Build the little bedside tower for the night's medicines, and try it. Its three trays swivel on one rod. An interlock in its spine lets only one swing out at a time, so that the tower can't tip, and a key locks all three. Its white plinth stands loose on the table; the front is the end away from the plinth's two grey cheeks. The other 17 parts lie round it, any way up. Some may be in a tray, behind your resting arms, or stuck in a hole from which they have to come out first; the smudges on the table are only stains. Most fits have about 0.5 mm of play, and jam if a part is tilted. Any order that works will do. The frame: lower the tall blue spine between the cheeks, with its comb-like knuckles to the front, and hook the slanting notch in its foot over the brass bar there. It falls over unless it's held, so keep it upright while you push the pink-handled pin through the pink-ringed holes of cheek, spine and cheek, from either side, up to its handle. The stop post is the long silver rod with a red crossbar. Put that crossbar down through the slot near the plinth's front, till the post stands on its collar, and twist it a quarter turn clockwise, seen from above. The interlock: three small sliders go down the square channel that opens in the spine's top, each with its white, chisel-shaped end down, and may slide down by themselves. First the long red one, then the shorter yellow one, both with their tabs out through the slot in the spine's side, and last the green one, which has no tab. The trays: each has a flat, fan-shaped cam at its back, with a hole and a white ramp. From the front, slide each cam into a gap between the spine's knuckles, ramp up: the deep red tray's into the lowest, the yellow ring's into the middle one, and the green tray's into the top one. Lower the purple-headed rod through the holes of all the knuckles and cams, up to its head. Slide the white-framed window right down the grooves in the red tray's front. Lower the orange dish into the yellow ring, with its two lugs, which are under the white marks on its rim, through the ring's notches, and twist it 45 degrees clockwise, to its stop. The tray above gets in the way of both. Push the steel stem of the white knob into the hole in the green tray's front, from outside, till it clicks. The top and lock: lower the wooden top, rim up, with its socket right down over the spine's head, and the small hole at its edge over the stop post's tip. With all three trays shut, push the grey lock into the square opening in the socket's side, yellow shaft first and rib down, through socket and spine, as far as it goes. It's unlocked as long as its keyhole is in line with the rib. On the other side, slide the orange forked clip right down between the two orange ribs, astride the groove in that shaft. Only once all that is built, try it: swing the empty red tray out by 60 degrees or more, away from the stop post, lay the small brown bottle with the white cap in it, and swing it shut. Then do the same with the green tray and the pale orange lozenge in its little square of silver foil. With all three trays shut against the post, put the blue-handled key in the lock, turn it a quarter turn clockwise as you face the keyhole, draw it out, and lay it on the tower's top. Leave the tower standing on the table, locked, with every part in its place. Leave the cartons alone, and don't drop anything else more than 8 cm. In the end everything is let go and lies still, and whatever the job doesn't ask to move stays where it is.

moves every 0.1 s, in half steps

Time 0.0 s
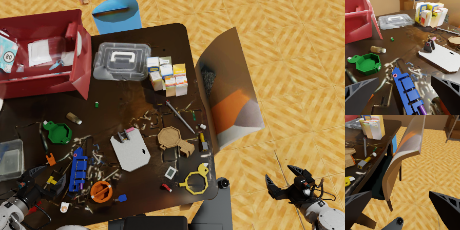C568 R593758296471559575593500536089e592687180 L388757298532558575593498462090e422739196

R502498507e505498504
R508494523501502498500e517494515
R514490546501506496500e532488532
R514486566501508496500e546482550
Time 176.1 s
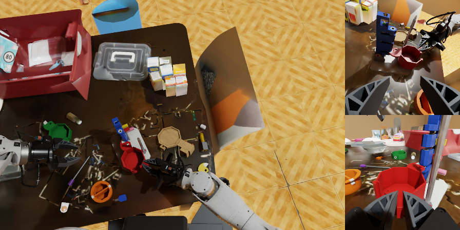C568 R467780310411527538539500592008e579741233 L410751313578561515540471413057e370660242

R494502500
R497502497
R497502497
R497502497
R497500497
R497500495
R497500495
R497500497
R497500497
R497500495
R497500495
R497500497
R497500497
R497502497
R494502498
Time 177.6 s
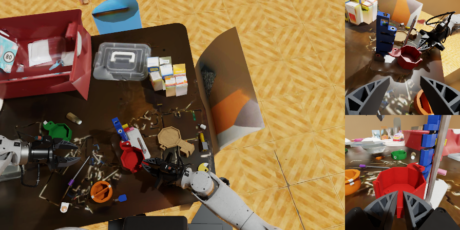C568 R467781311411527538539501592008e579742233 L410751313578561515540471413057e370660242

R495500496
R495500496
R493500502
R491500508
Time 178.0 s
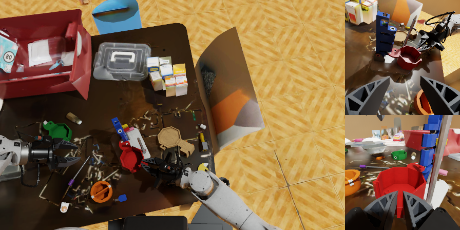C568 R466781311411527537539501592008e578742233 L410751313578561515540471413057e370660242

R494500507
R495500505
R492500506
R491500508
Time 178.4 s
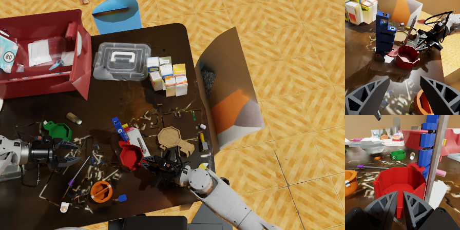C568 R465781313411527538539501592008e577742235 L410751313578561515540471413057e370660242

R492500506
R495500505
R495500505
R496500505
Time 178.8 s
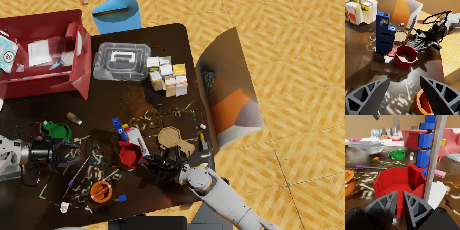C568 R465781314411527538539501592008e576743236 L410751313578561515540471413057e370660242

R496500505500496500493
R496498505500494500493
R498498506500494500493
R498500506
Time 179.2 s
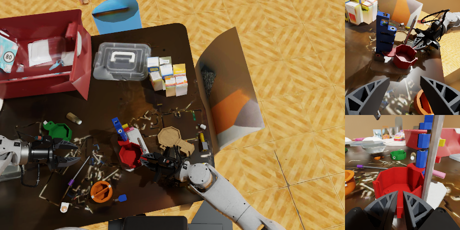C568 R465781316410528535536500593008e576743238 L410751313578561515540471413057e370660242

R498500506499494502493
R498500506499494502493
R498500508
R498500506500496500493
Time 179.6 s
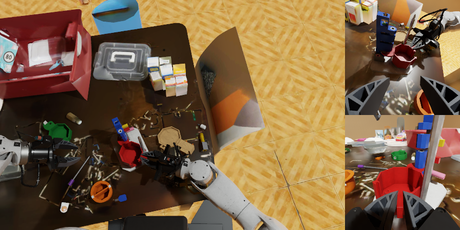C568 R465781317409527532533501594008e575743240 L410751313578561515540471413057e370660242

hold
hold
hold
hold
R498500499500500500514
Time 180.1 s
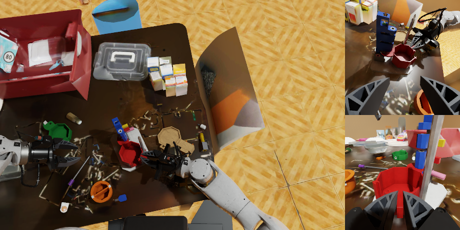C568 R465781317409527531532501595009e575743241 L410751313578561515540471413057e370660242

R498500499500500500510
R498500499500500500506
R501500498
hold
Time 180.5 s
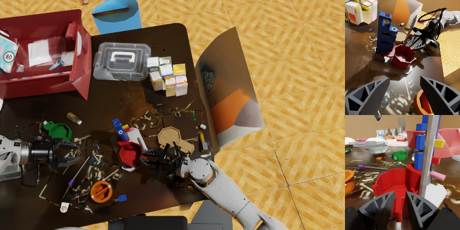C568 R465781318409527531532501595017e576742240 L410751313578561515540471413057e370660242

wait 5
R521496493e516494488
R562484480e543478466
R571480477e551474460
R541490489e527484479
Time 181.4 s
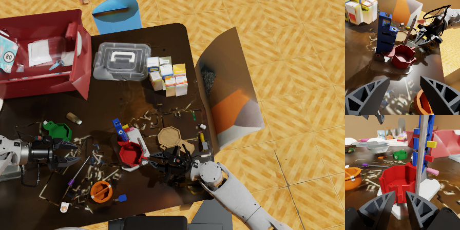C568 R474778314409527531533501595017e582739236 L410751313578561515540471413057e370660242

R509496496
hold
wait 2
R497496497502494501500e502498509
R486490492509482498500e504494530
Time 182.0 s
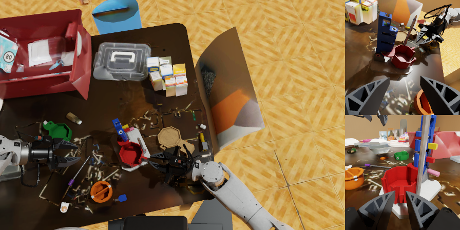C568 R474777313408526528529500596017e583738237 L410751313578561515540471413057e370660242

R480488488516468494500e509486557
R485490481522454490500e512476576
R502500480525448484500e515464587
R523510486526448480500e517454588
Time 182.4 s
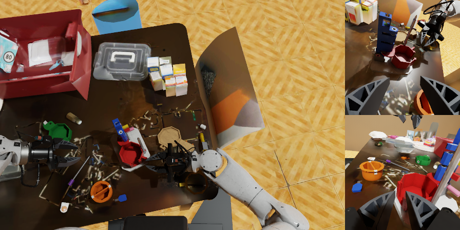C568 R472775308405531500495483598017e585733251 L410751313578561515540471413057e370660242

R544518492524450476500e516448582
R558522502520458472500e514448568
R556518508517468478500e511456551
R540514507509480484500e506470531
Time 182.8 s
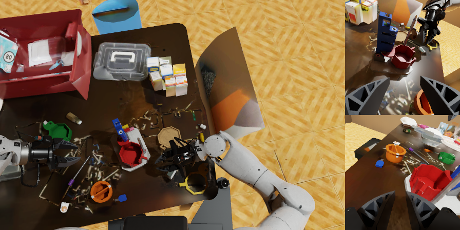C568 R482778308414546480465474590017e588724264 L410751313578561515540471413057e370660242

R519508505504494493500e502486513
R505504504
R502504501
hold
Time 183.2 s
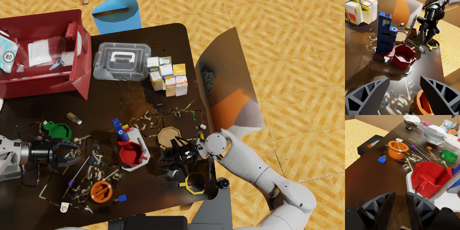C568 R484778308415548479463473589017e588722266 L410751313578561515540471413057e370660242

hold
R497506495502494494500e495498511
R488514482504482485500e484488533
R483520472508466471500e471476558
R494530469514456458500e459460578
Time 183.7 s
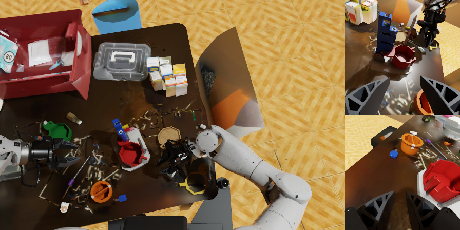C568 R482782304428562468445477580017e584719273 L410751313578561515540471413057e370660242

R516534482521452448500e455444585
R546534499525452441500e452432582
R561524519525460443500e455428570
R564514531522472452500e464434554
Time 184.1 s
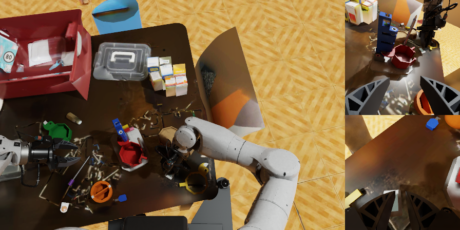C568 R492788305469588464418494556017e576707288 L410751313578561515540471413057e370660242

R547506526515484469500e477456531
R521502512506494485500e490482512
R504500501
hold
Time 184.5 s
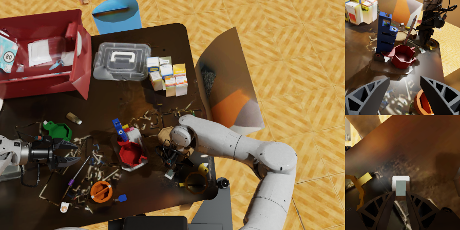C568 R496789307480592467415500552017e573702291 L410751313578561515540471413057e370660242

hold
hold
R499508498500500500539 L500500500500500500493
R495518495500498500539 L500500500500500500493
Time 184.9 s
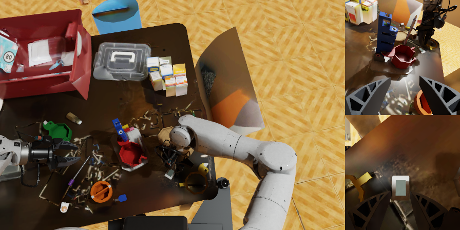C568 R496790307480592468415500552040e573702291 L410751313578561515540471413053e370660242

R494524490500500500525 L500500500500500500495
R494524490500500500506
R496524491
R494524490
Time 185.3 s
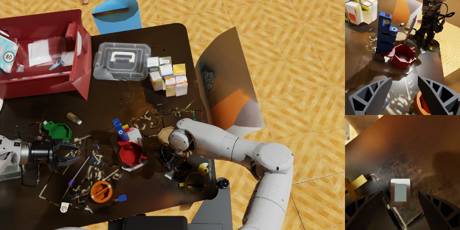C568 R495794305480593468414500552055e571705291 L410751313578561515540471413050e370660242

R494524490
R494524490
R496518493
R497512495
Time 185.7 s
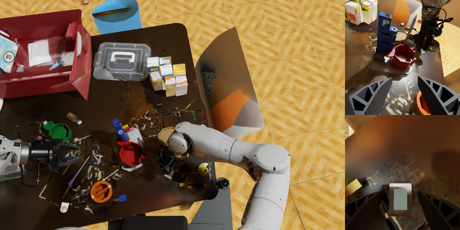C568 R494798304480593468414500552055e570706291 L410751313578561515540471413050e370660242

R498506499500500500460
R500504500500500500460
R500502500499500502460
R500502500499500502468
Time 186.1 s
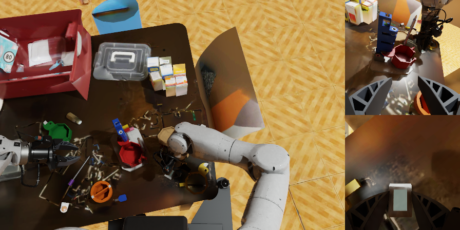C568 R494798304480592468414499551033e570706291 L410751313578561515540471413050e370660242

R500502500500500500468e499492504
R500502500500500500468e499492504
hold
hold
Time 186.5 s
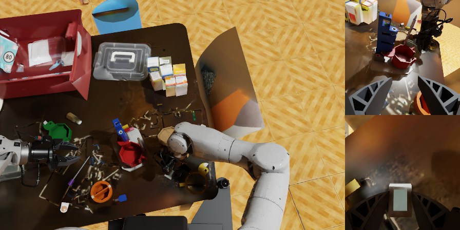C568 R493798304480592468414499551033e570705291 L410751313578561515540471413050e370660242

R501492498
R501482498
R502476501
R499476502
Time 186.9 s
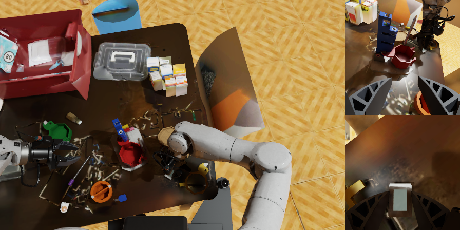C568 R494795304480592467414500551033e571704292 L410751313578561515540471413050e370660242

R499478502
R499478502
R499480502
R499482502
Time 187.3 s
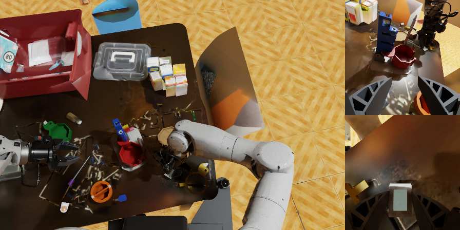C568 R494792304480592467414500551033e572703292 L410751313578561515540471413050e370660242

R499484502
R499486502
R498486501
R500488500
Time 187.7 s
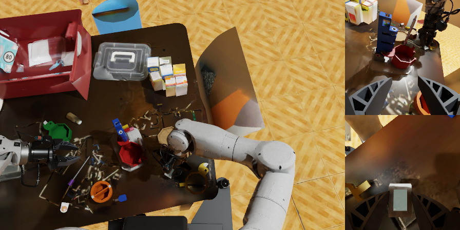C568 R494789304480592467414499551033e572701292 L410751313578561515540471413050e370660242

R500488500
R500490500e500482506
R498490501e498482506
R499492502
